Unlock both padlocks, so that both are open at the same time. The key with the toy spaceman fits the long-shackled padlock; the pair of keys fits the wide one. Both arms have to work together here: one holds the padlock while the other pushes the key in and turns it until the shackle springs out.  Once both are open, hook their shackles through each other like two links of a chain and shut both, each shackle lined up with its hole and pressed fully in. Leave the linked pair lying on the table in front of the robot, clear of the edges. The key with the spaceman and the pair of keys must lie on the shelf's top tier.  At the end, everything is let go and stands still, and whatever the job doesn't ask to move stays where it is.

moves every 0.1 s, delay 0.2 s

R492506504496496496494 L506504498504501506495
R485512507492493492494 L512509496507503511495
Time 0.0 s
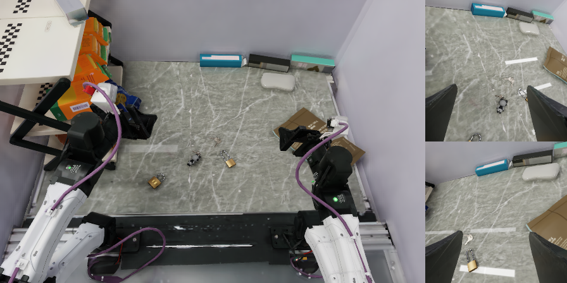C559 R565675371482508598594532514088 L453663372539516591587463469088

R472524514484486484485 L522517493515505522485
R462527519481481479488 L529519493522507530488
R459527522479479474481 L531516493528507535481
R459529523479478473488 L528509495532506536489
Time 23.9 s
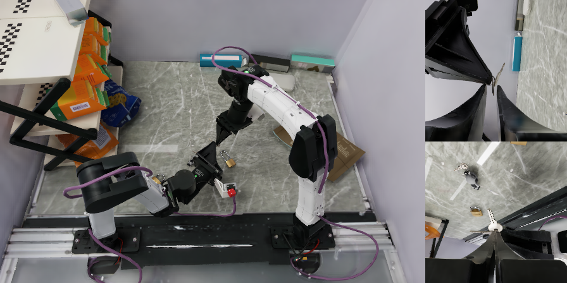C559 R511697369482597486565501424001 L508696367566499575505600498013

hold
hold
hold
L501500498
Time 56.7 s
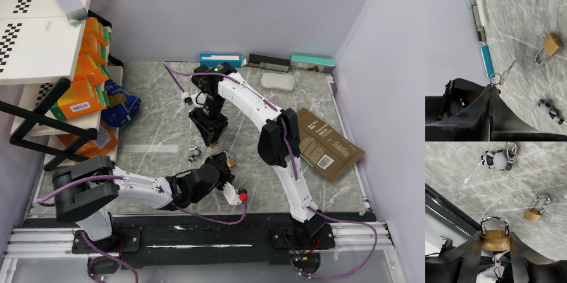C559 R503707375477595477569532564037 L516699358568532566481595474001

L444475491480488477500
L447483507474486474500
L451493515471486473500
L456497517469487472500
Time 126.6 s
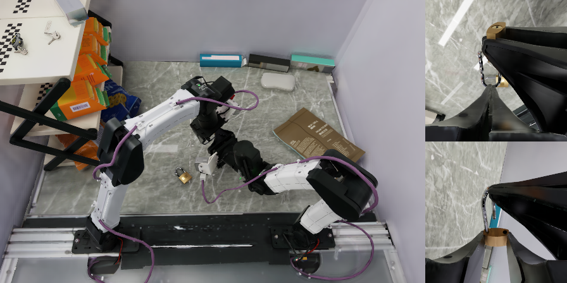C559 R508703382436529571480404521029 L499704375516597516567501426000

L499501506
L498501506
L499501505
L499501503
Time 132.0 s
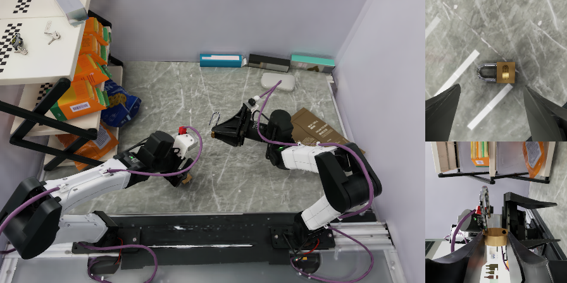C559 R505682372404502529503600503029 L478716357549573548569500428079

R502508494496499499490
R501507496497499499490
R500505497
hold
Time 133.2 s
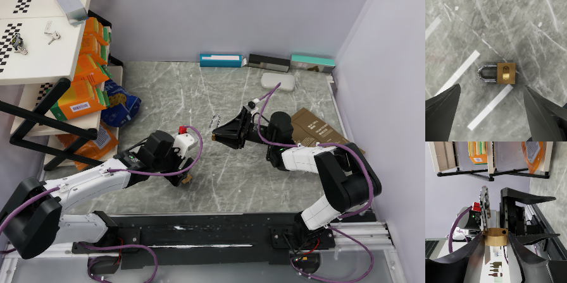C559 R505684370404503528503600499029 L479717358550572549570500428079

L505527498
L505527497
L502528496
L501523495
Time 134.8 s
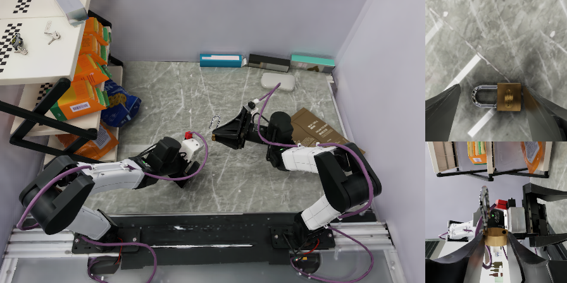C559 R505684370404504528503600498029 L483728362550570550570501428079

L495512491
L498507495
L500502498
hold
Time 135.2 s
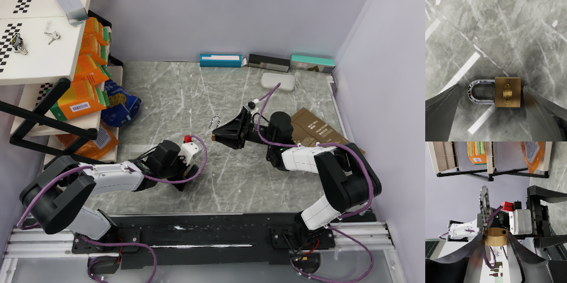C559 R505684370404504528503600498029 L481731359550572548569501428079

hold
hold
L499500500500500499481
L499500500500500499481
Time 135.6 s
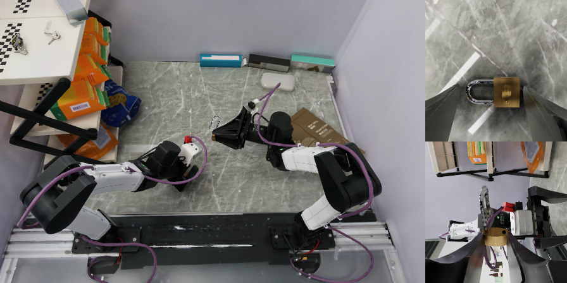C559 R505684370404504528503600498029 L481731359550572548569501428079

L499500500500500499486
hold
hold
hold
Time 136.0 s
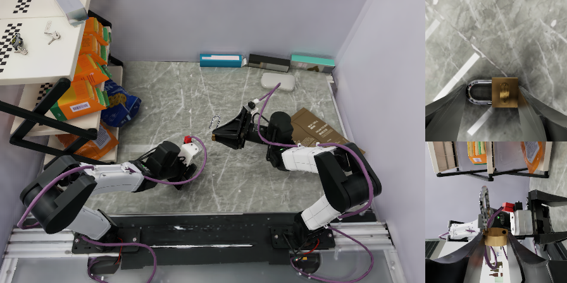C559 R505684370404504528503600498029 L482731359550571549569501428063

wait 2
L500490499
L500481499
L501469500504503502500
L504458504509505502500
L510450512520511504500
L513447516530516506500
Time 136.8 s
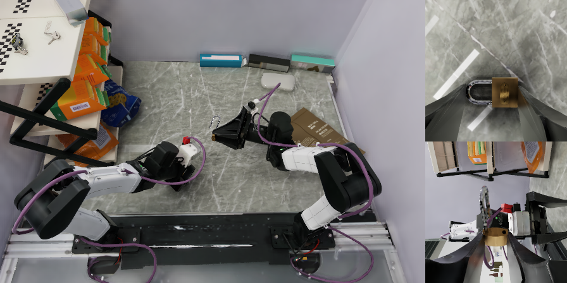C559 R505684370404504528503600498029 L479729357549573547568501427063

L513451518538520509500
L512453520542522511500
L512455522546523512500
L511457521548524512500
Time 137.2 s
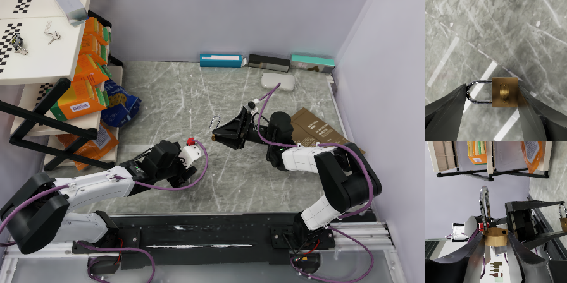C559 R505684370404504528503600498029 L482717359554563555553525419063

L512455521549524512500
L514451522550525510500
L517446522551525509500
L518443520552526508500
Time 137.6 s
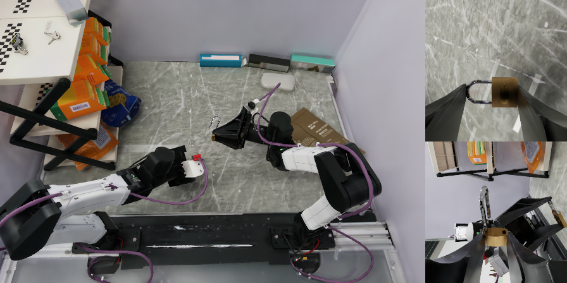C559 R505684370404504528503600498029 L483712362561550562527560425063

L518442518552527507500
L517441518552527507500
L518442516552528507500
L521444512551529508500
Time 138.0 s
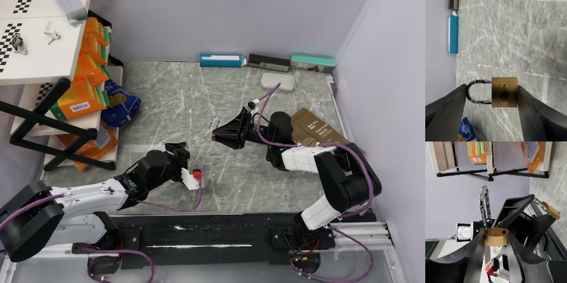C559 R505684370404504528503600498029 L485704366571533562502587451063

R500501500 L526451505545525507500
R500502500 L530456499539522505500
R500503500 L531462496529516502500
R500503500 L529465496522511499500
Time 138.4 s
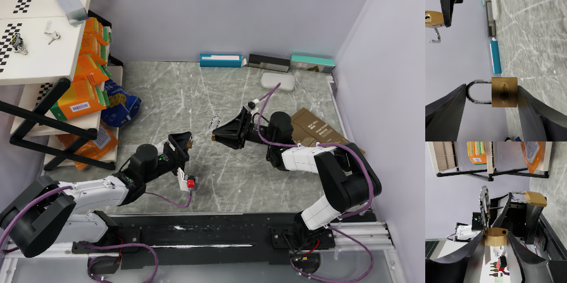C559 R505684370404504528503600498029 L489696369582521554484598486063

L524465498516507496500
L518464501513505495500
L513465505512503494500
L511466506510502494500
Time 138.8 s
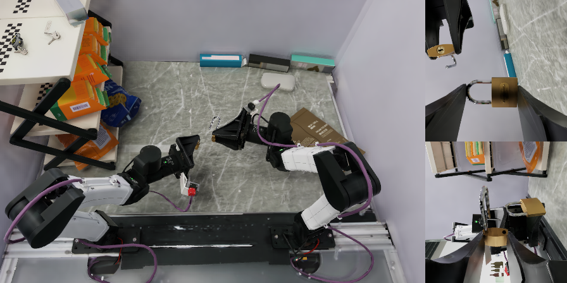C559 R505685370404505528504600497029 L494696367585520548479598497063

L511468505510502493500
L510469505509502494500
L509472505508502494500
L507481502505501496500
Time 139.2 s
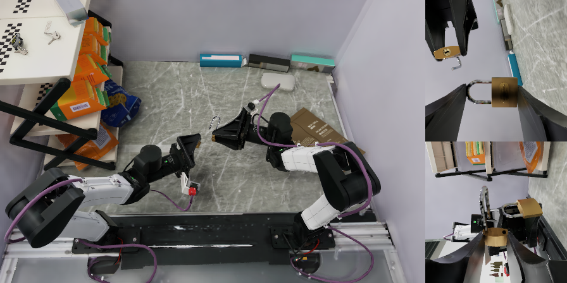C559 R505685370404504528504600498029 L495693368586516548481598502063

L503492500502501498500
hold
L499504500
L499504501
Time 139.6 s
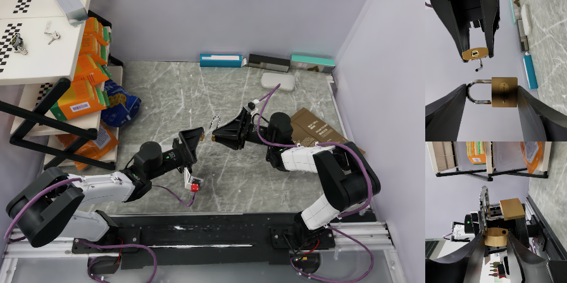C559 R505685370404504528503600499029 L497687368587509548485599508063

L499504501
L499504501
L499503500
L499502500
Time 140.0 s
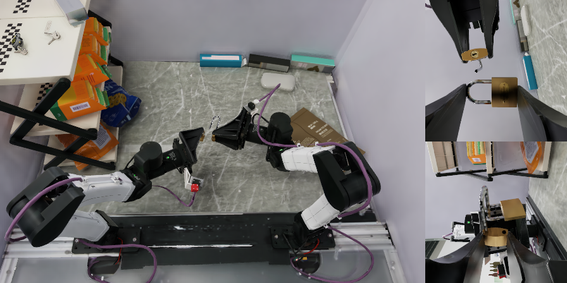C559 R505685370404504528503600499029 L497687368588510547485599507063

L499502500
L499502500
L499502500
L499502500
L499502500
L499502500
L499502500
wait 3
L503499500
L507498499499501500500
L511496499
L514494499499502499500
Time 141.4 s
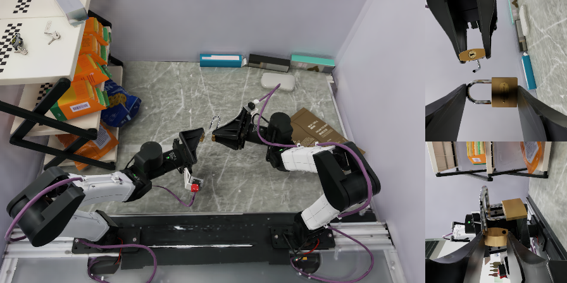C559 R505685370404504528503600499029 L497688368587511548484599506063

L515493503
L514494506
L511496510
L509495512
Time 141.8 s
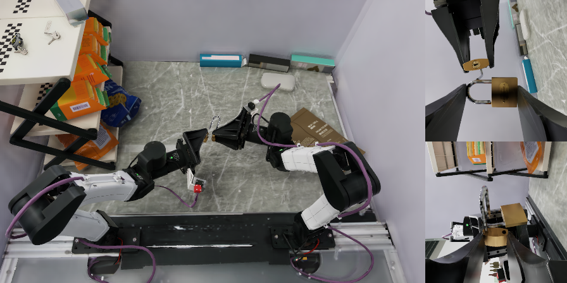C559 R505685370404504528503600499029 L501687368588511546484598506063

L508495514499501498500
L507495515
L507496513499501496500
L507496512499501495500
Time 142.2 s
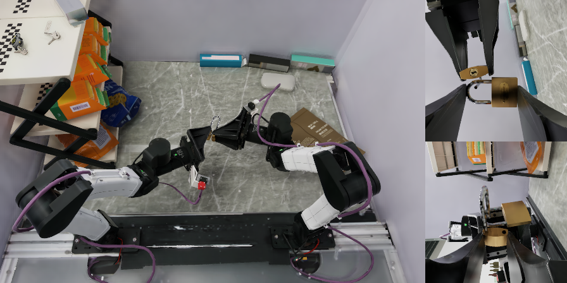C559 R505685370404504528503600499029 L503688371588512545483598506063

L507495510499501493500
L507492510499501491500
L506489511499501490500
L506487511500501489500
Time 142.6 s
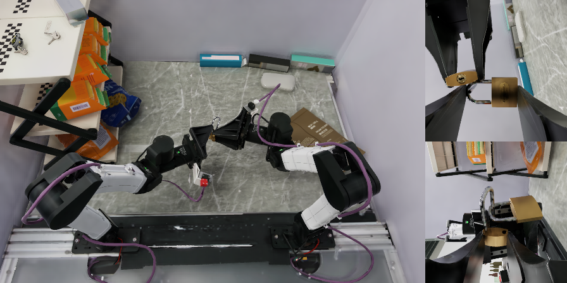C559 R505685370404504528503600498029 L504691373588513545484599503063

L504486509501501490500
L503486507501501492500
L502486504501501494500
L502486504502501495500
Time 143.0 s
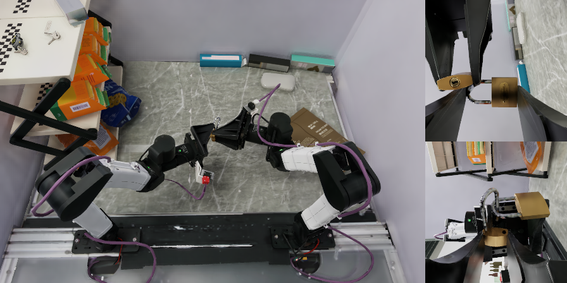C559 R505685370404504528503600498029 L505691375589509545489599501063

L502487504502501495500
L502487503502501495500
L501489503502501496500
L501494502
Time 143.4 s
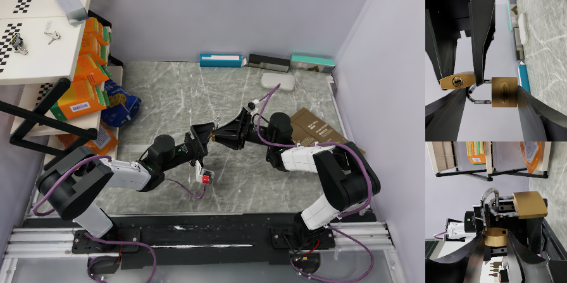C559 R505685370404504528503600498029 L506689375589507545491600502063

hold
hold
L500502500
hold
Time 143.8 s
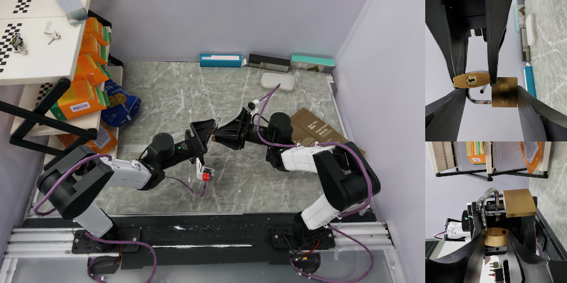C559 R505685370404504528503600498029 L506687376590504544494600503063

hold
L499501500499499500460
L499501500499499500460
L499501500499499500460
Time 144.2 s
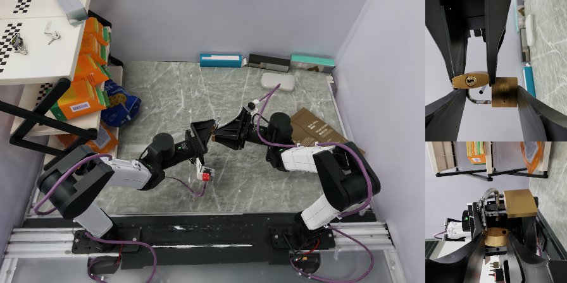C559 R505685370404504528503600498029 L506687376590504544494600503057

L499501500500499500460
L500501500500499500460
hold
hold
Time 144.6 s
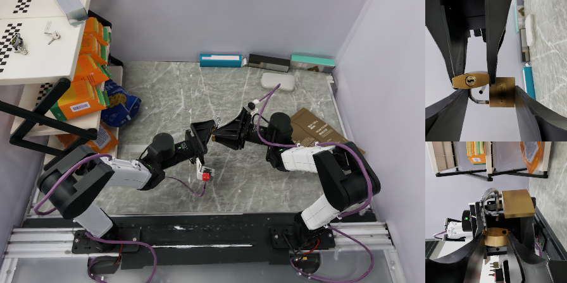C559 R505685370404504528503600498029 L506687376589504544494600503057

hold
hold
L500504500499500498490
L502506499498500496490
L502506499498501496490
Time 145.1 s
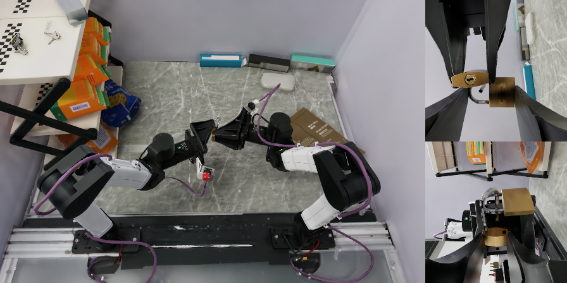C559 R505685370404504528503600498029 L506687376589504545494600503057

L502508497498501495490
L502506495498501494490
L501506495499501495490
L501508494498501495490
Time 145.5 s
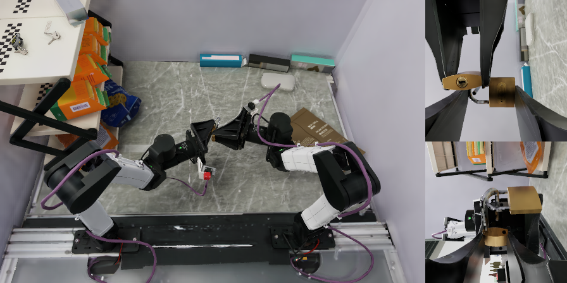C559 R505685370404504528503600498029 L506689378589500546499600501057

L502509492498501494490
L501510491498501496490
L501509491498501498490
L499505491
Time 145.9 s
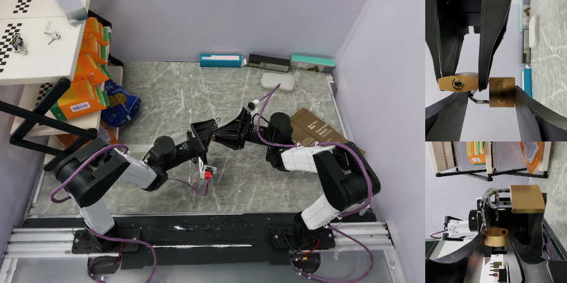C559 R505685370404504528503600498029 L507690378589496546504600500057

L499504493
L499506492
L500507492
L500506493
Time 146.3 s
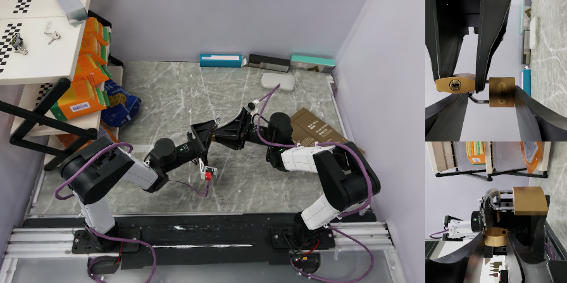C559 R505685370404504528503600498029 L507690377589495546506600501057

L500504496
L499502499
hold
hold
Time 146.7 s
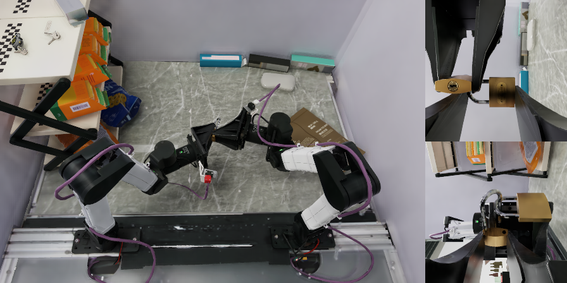C559 R505685370404504528504600498029 L507691376589495545505600500057

L499502500
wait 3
L499501500499500500518
L500501500499500500518
L500501500499500500517
hold
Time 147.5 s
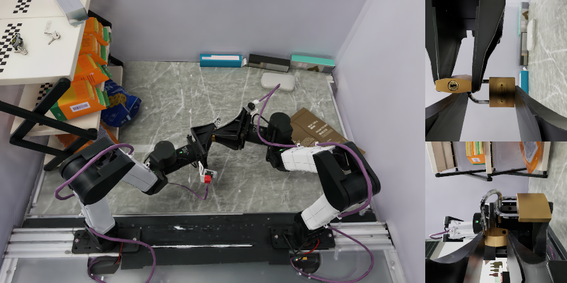C559 R505685370404504528504600498029 L507691375589496545505600499072

hold
hold
hold
hold
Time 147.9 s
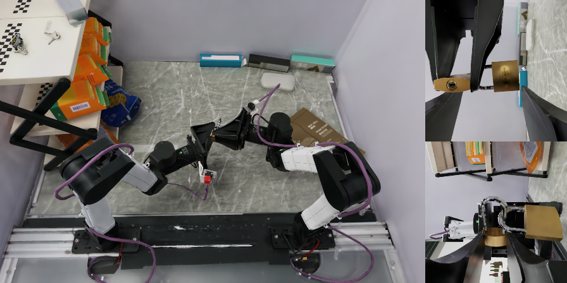C559 R505685370404504528504600498029 L507692375589496545505600499074

hold
L494500498
L488501495
L481501492
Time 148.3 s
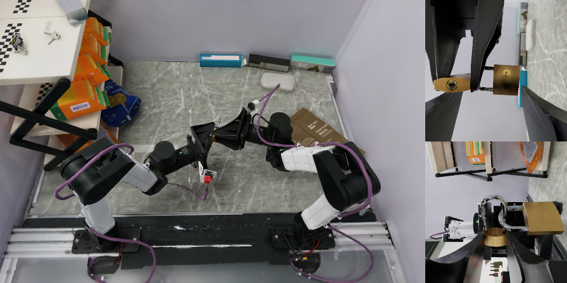C559 R505685370404504528504600498029 L507692375589496545505600499074

L478501491
L478498491
L480497490
L487493491494502500515
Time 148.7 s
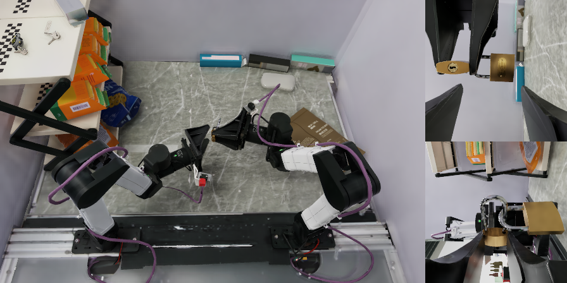C559 R505685370404504528504600498029 L501693373588497547504600497074

L492489494486502501515
L496488496479502503511
L498495499473502505500
L500506503468502508500
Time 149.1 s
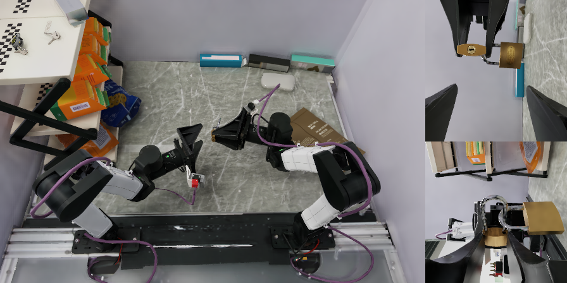C559 R505685370404504528504600498029 L497686370588497547507599493088

L500513503465502510500
L500516501463502511500
L500514498463502510500
L501512497464502509500
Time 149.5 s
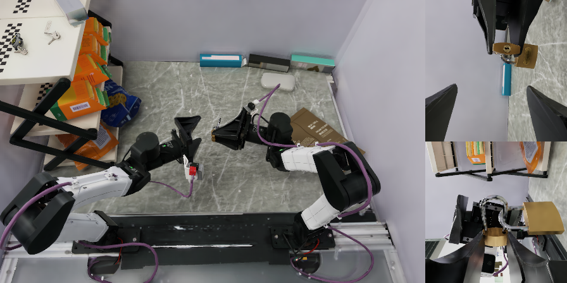C559 R505685370404504528504600498029 L496682371588511546504595469088

L501511496464502508500
L501509496465502508500
L503507496465502507500
L505509497465502508500
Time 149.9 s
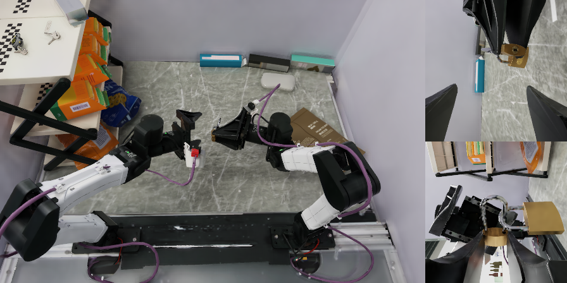C559 R505685370404504528503600498029 L496680372587528541501582443088

L506511496464503508500
L506511495464503508500
L506509494465502507500
L507508493466502506500
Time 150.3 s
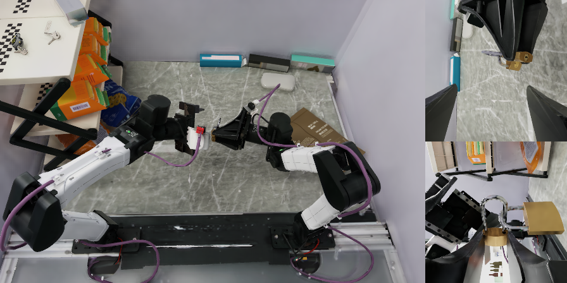C559 R505685370404504528503600498029 L498678374585542531497563423088

L507508492468502505500
L505508493472503504500
L504506493473503504500
L505504493474503503500
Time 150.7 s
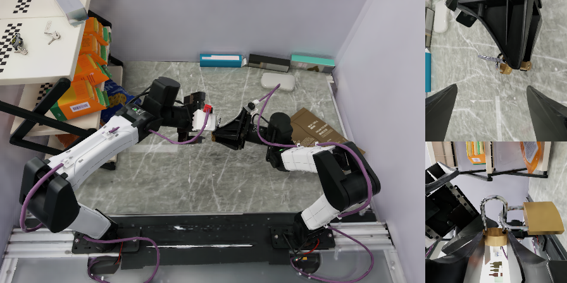C559 R505685370404504528503600498029 L501677375583552520496542409088

L506502494476503503500
L504504492481503502500
L502505491486503501500
L500505491490503500500
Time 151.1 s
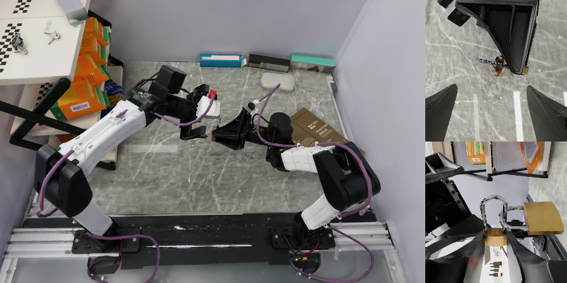C559 R505685370404504528503600498029 L502677376581557511495525403088

L501503494493503499500
L502501497495503499500
L503501498495503498500
L503501499496502499500
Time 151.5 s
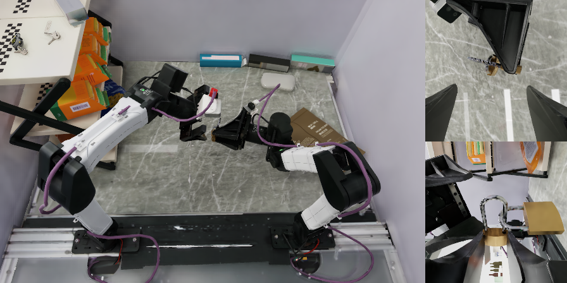C559 R505685370404504528503600498029 L502678374581558508495520402088

L502501499497502499500
hold
hold
hold
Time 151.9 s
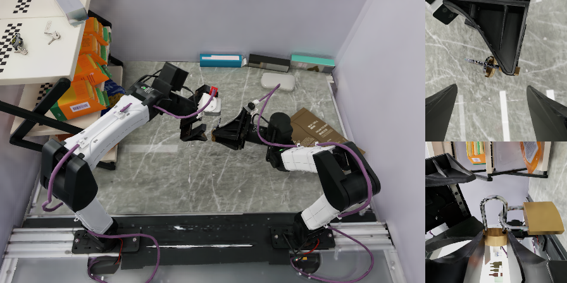C559 R505685370404504528503600498029 L502678373581558504493516401088

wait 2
R500500500500500501490 L505505501502499501500
R500500500501500502490 L511510502
R500500500501500503490 L516514502503499501500
R500501500500500504490 L518518503503498502500
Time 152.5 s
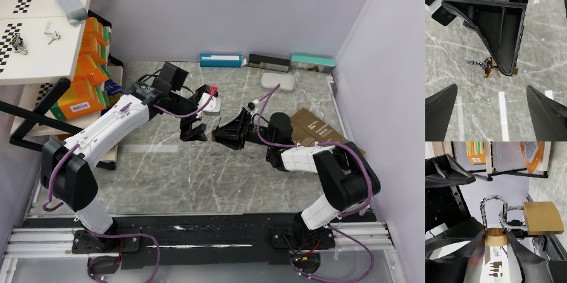C559 R505685370404503528503600499029 L502678373582557503493516401088

R501500500500500503490 L516520501502498502500
R501499500500500504490 L512520504501498503500
R500497499501500504490 L509518506500498503500
R500498499501500503490 L507516506500498503500
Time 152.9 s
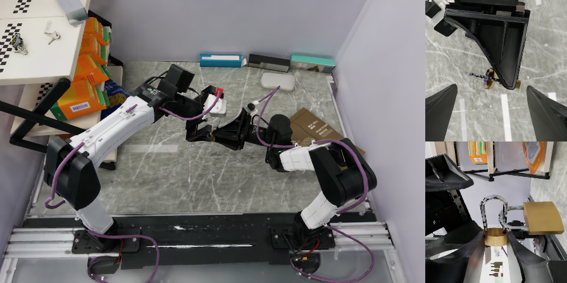C559 R505685371404500528500600500029 L507680374582556504492517402088

R500499499500500503490 L507512504498503504500
R501498499501500503490 L508507502496507504500
L508505500494511504500
L507506497493514504500
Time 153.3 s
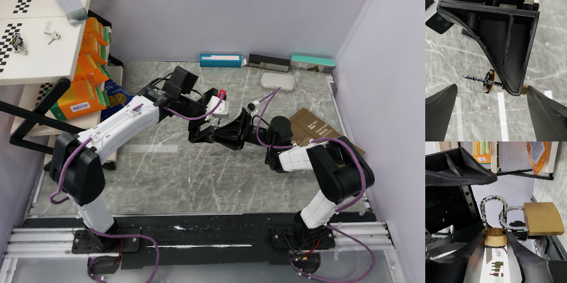C559 R505685371404497528497600501029 L509684376581559500491513401088

L505505495493516503500
L504504494492517503500
L501504495495513502500
R500502499 L499503495497508501500
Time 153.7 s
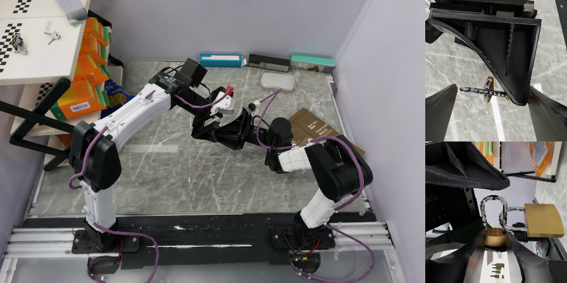C559 R506684371404495529496600501029 L512685375577561484478502402088

R499502499 L497502496500505500500
L497500497
L498500498
L499501498
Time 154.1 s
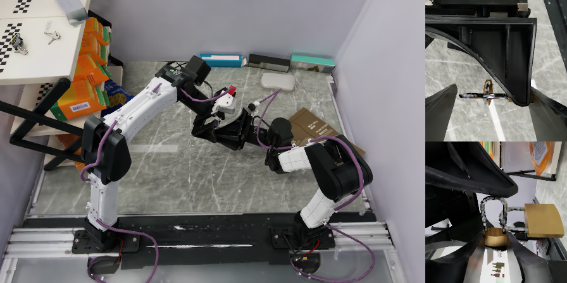C559 R506685370404496528496600501029 L512686375576562478472500404088

L500501498
L500501498
hold
hold
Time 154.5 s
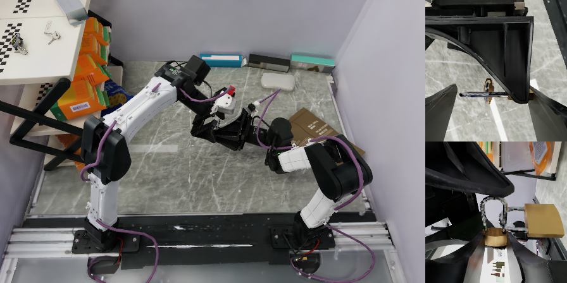C559 R506685370404496528496600501029 L512685375576561477471500404088

hold
hold
L500501499500499500460
L500501498500499500460
L500501498501499500460
